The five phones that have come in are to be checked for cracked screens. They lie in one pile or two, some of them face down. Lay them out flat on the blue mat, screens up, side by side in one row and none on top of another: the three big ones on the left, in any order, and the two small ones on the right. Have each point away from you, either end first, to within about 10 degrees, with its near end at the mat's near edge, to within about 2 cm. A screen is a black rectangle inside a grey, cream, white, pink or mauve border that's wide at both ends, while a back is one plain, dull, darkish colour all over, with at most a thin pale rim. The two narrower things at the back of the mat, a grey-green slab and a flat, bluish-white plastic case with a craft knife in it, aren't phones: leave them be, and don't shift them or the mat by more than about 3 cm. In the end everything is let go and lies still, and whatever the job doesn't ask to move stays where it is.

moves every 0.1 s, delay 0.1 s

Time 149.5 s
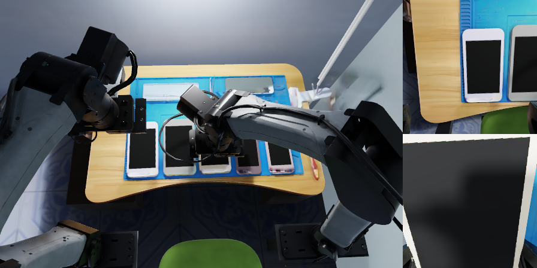C567 R516681309500600505600500504082 L462643312501598521600498506096

L496502496
L497501496
L497501496
R500500500500500500514 L497501496
L497501496
L497501496
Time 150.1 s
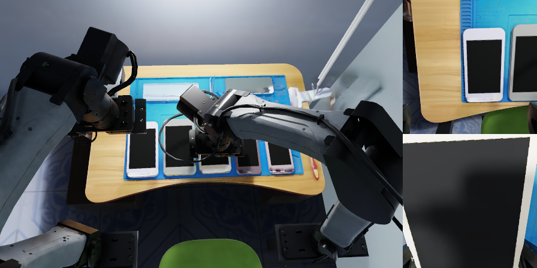C567 R516681309500600505600500504094 L462643312501598521600498506096

R500501499500500500491 L497501497
R500501499500500500491 L498501497
R501501498499500500494 L499501498
R502501497
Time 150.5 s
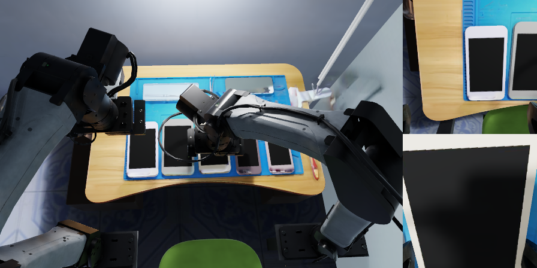C567 R515681310499600506600501504086 L462643311500598520600499506096

R502501497
R502501497
R502496497
R502491497
R507474498
R512459498500500499500
R532451499501500499500
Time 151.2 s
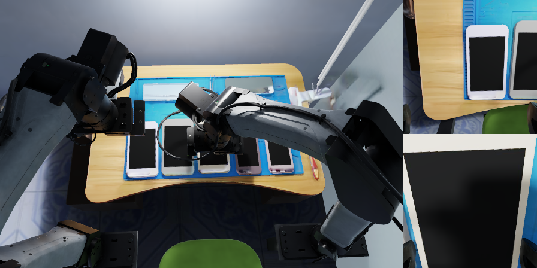C567 R514678311499600506600501505085 L462643311499598519600499506096

R552449499502500499500
R562459498502501497500
R562473493500499495500
R557483490499498493500
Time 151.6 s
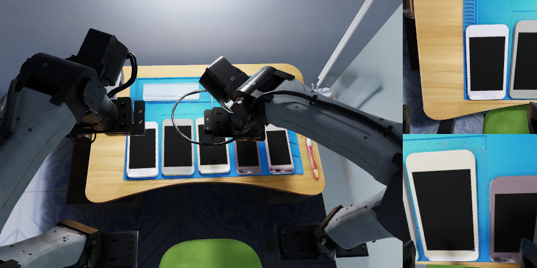C567 R527661315495599513600505501085 L462643311499598519600499506096

R542492488498497493500
R540489490499497494513
R543487492500497495513
R549483493500498496508
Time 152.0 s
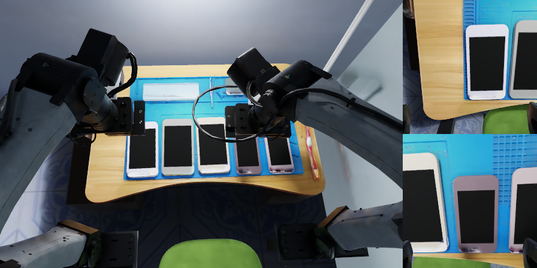C567 R538657315497599514600502503097 L462643311499598519600499506096

R541487492500498496500
R539487490499497496500
R540488490499497495500
R543486490499497496500
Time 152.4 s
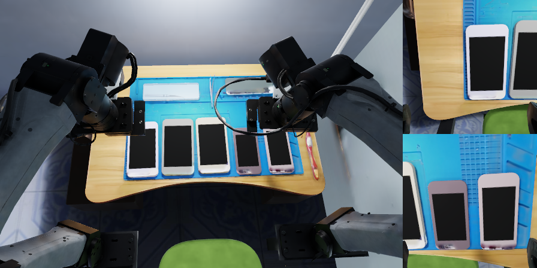C567 R548653316498599517600501502098 L462643311499598519600499506096

R536487491499498497500
R530488490499497497500
R525489491499497498500
R522488492500497499500
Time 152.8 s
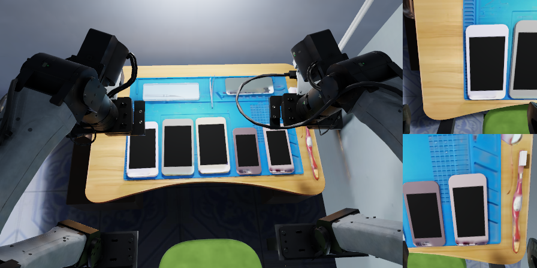C567 R559649316501598517600499501098 L462643311499598519600499506096

R520487493
R515489493
R511491493
R509492492500498500500
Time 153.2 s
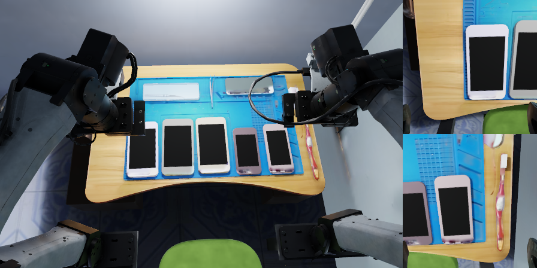C567 R565646317502598519600497502098 L462643311499598519600499506096

R508492492
R509492492
R509491493
R506493493
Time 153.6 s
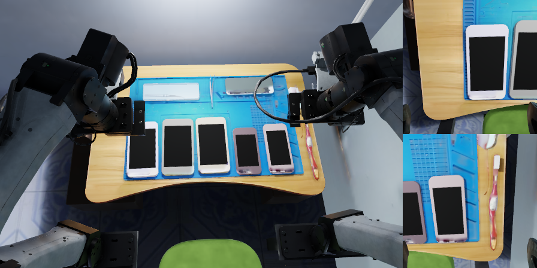C567 R568645317503598519600497503098 L462643311499598519600499506096

R503494492
R501496491
R501496491
R501496492
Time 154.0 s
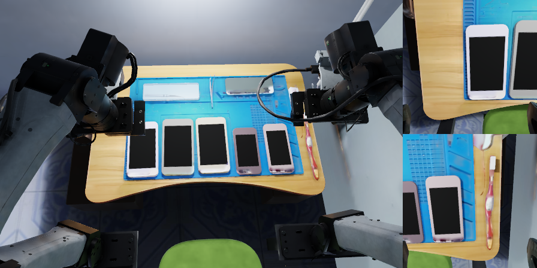C567 R569645317503598519600496504098 L462643311499598519600499506096

R501496492
R501496492
R501496492
R501496492
R500497493
R500499495
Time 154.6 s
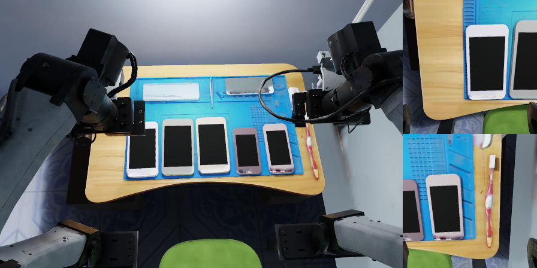C567 R569644316502598519600497504098 L462643311499598519600499506096

R500501497
hold
hold
hold
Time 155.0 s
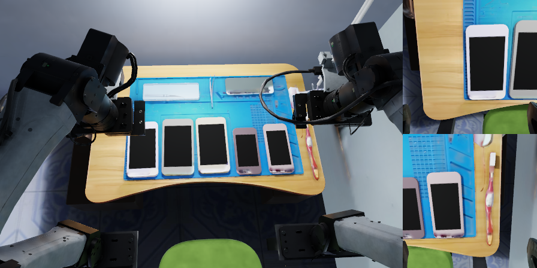C567 R569643315502598519600497504098 L462643311499598519600499506096

hold
hold
hold
hold
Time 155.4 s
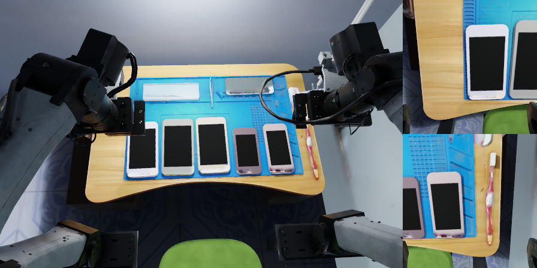C567 R569643315502598519600497504098 L462643311499598519600499506096

hold
hold
hold
hold
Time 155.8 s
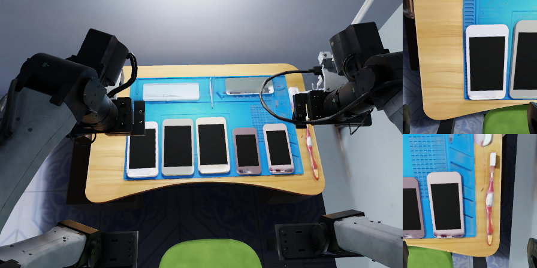C567 R569643315502598519600497504098 L462643311499598519600499506096

hold
hold
hold
hold
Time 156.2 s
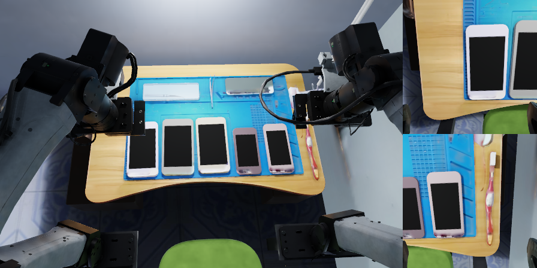C567 R569643315502598519600497504098 L462643311499598519600499506096

done
